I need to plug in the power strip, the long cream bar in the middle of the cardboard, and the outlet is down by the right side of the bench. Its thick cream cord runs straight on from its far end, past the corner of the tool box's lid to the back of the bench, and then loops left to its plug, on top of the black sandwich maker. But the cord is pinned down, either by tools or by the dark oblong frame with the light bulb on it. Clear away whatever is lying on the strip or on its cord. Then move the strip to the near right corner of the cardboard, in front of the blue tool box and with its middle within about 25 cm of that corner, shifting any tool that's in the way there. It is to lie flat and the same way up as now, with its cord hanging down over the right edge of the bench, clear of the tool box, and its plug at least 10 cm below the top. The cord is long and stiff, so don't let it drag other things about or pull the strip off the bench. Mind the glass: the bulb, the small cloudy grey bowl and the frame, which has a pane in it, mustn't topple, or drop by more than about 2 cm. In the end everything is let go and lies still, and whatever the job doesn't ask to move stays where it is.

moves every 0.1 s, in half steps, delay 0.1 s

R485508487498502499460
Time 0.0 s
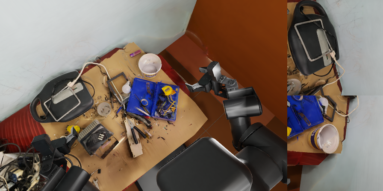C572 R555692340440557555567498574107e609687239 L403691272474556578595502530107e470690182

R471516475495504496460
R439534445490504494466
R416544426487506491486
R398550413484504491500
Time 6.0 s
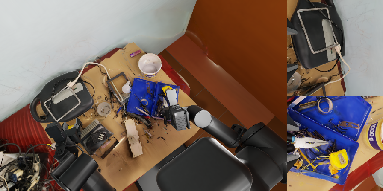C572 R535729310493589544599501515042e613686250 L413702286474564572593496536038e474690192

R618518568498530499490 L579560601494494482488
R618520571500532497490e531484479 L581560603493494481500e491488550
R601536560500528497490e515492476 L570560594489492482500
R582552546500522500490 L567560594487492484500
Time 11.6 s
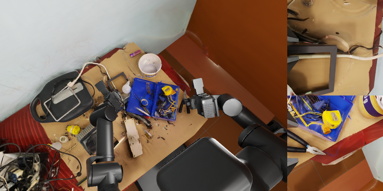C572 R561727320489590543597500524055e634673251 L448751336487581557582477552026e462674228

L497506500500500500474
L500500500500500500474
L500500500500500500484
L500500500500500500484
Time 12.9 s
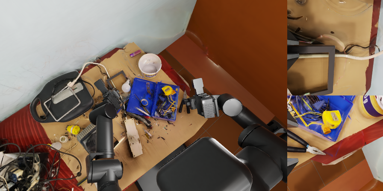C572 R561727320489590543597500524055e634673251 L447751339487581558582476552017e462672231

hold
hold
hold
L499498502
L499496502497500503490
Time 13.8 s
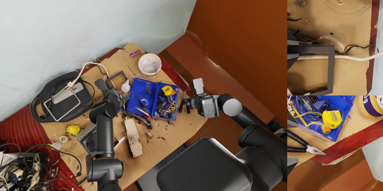C572 R562727320489590543597500524055e634673251 L446751339485582556583480552017e462671232

L491492516e489476519
L487490512
L490490512
L494490516
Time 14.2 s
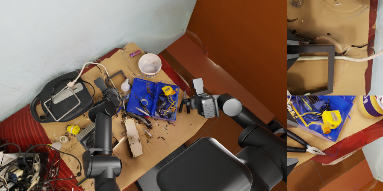C572 R562727320489590543597500524055e634673251 L445751341484582555583480552017e461668235

L493490518
L494490516502500501490
L496490517
L496488517
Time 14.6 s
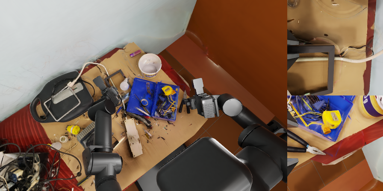C572 R562727320489590543597500524055e634673251 L443751342484582555583481553017e462665238

L493488518
L493488515
L485488511
L490488512502498501490
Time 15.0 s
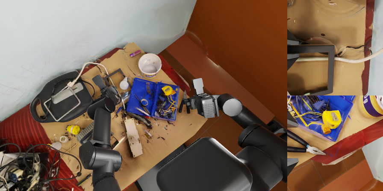C572 R561727320489590543597500524055e634673251 L442751344484582555583481553017e462661241

L488488511
L485488511500498503490
L487488510
L485488508502498501490
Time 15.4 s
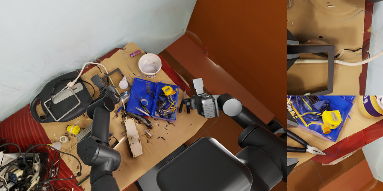C572 R561727320489590543597500524055e634673251 L440750344483582555581480555017e462659243

L485488508503496500490
L489488507
L490488505501496498490
L490488505
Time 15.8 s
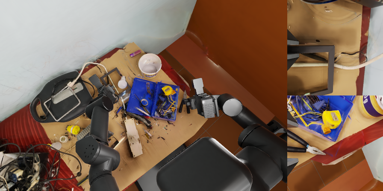C572 R561727320489590543597500524055e634673251 L438749344482582554580480557017e461658243

L492486506505498497490
L495488506
L499494502
L503498503
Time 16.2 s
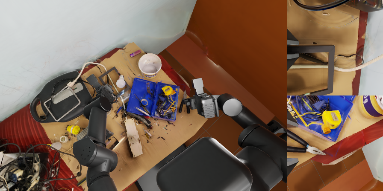C572 R561727320489590543597500524055e634673251 L436748344482581555579479557017e459658242

L503496505
L502496504
L505494507
L503494505
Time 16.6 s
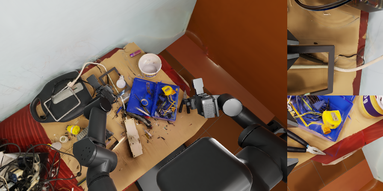C572 R562727320489590543597500524055e634673251 L436748344482581555579478557017e459658242

hold
hold
hold
hold
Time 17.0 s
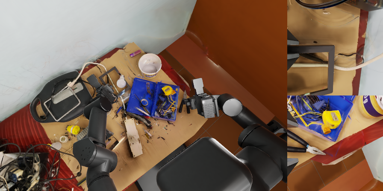C572 R562727320489590543597500524055e634673251 L437748344482581556579478557017e458659241

L497492500
L497484500
L495470496503500497490
L495460493
L498460480503500497490
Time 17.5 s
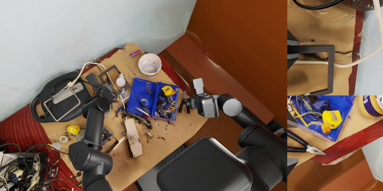C572 R562727320489590543597500524055e634673251 L436742345483581557579477557017e453659238

L507464470504500495490
L519484443501502496490
L528500424
L537510410498504499490
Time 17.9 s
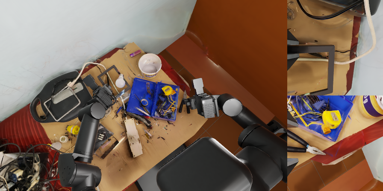C572 R562727320489590543597500524055e634673251 L438735338484580558578474557017e443662225

L541512406
L540510403498504499490
L540510403
L540508403
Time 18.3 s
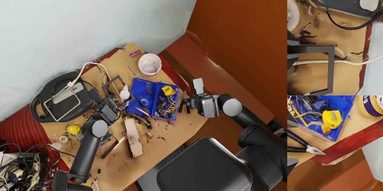C572 R562727320489590543597500524055e634673251 L447735318486580559580474555017e436668205

L540508403498504499490
L542508404
L539508405e503512413
L542508404498504499490e507508414
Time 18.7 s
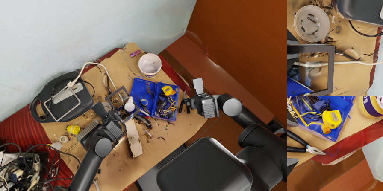C572 R562727320489590543597500524055e634673251 L455735300486579559581474553017e434669189

L544510401
L540510400497504500490
L543508400
L543508400
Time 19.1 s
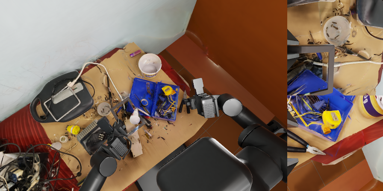C572 R562727320489590543597500524055e634673251 L461735284488579560582474551017e434668175

L546510400497504497490
L541510399
L535510396e507472427
L527510394e506464429
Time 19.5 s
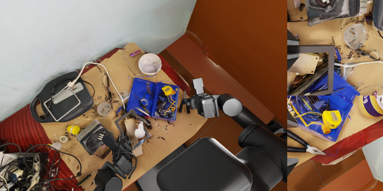C572 R562727320489590543597500524055e634673251 L468735265489579560583474550017e434662162

L521512392
L507512390
L499514389496498499490
L480516394496496499490
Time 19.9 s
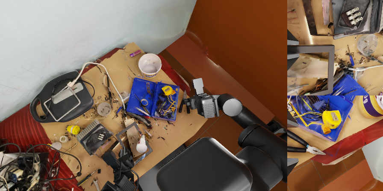C572 R562727320489590543597500524055e634673251 L470735246488579561582473551017e433653150

L475516397494496498490
L458516401494494500490
L454518403494494500490
L451518409496494502490
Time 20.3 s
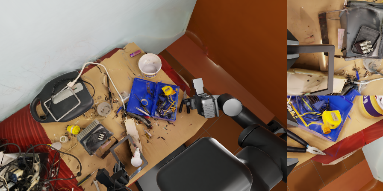C572 R562727320489590543597500524055e634673251 L462737228486579560579473555017e430640145

L456520416496494502490
L469532434
L482544453
L494548474
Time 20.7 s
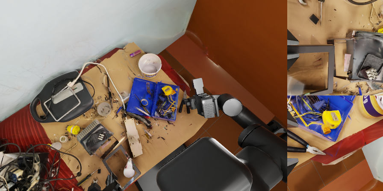C572 R562727320489590543597500524055e634673251 L454742215483580558578474558017e429634143

L502550488
L505540494
L504526498
L503512500
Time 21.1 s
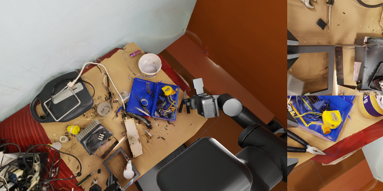C572 R562727320489590543597500524055e634673251 L453750213483580558577474558017e431639143

L503504500
hold
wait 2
L501504498
L501508498
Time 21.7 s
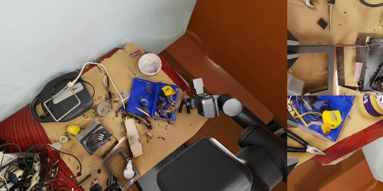C572 R562727320489590543597500524055e634673251 L453751213484580558578474558017e432640143

L501510498
L500510500
L500510500
L498512499
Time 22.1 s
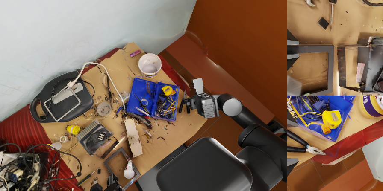C572 R562727320489590543597500524055e634673251 L454753213484580558578474558017e432642142

L500512497
L500500500
L500500500
hold
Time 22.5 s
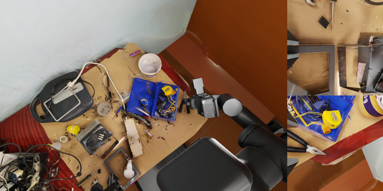C572 R562727320489590543597500524055e634673251 L454754213484580558578474557016e433643142

hold
hold
R490496497498488499529 L498502499500500500515
R480494493497478497529 L498502499500500500515
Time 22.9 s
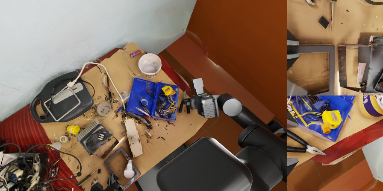C572 R561727319489590543597500526060e634673252 L454754213484580558578474557017e432642142

R458490491498458496518 L501478493500500500512
R442488485497440495500 L503454487
R436484485498432493500 L491414479
R435484490498432493500 L478382479
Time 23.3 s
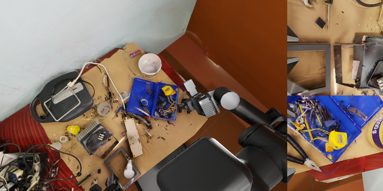C572 R552725315478592534582498558083e634670265 L453746213483579559577474557029e430636143

R434482488498432493500 L447390494
R432480490500432494500 L425410508
R431480491500432494500e445470605 L435436515
R431480491500432494500e439464603 L457458513
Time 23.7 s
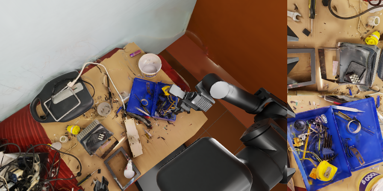C572 R539723310470594516543498590083e626667286 L443727213484580558577473558029e423613149

R436480493502432494500 L480482504
R429478487501432496500 L493494502
R432484479501430496500
R434492476502428494500e432412589
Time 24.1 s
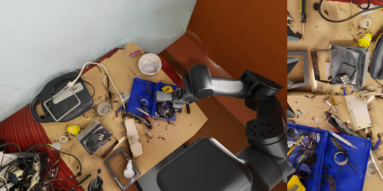C572 R526721306469595498495500600083e613658304 L439723214484580558578474557029e422607151

R439502469506428492500
R441510471508430494500
R438520458507430495500
R439528454508430496500
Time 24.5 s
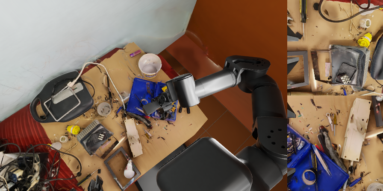C572 R512722298477596486445499584083e598645317 L439723214484580558578474557029e422607151

R441532450508430496500
R441536450510432495500
R441536450510432495500
R439536445508430496500e397500486
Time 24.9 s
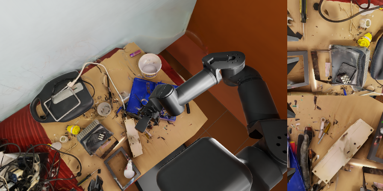C572 R500729287488598482411497546083e578640320 L439723214484580558578474557029e422607151

R439538448508432496500e400508476
R439540445505432497500
R443536449505436497500
R446530459508442496500
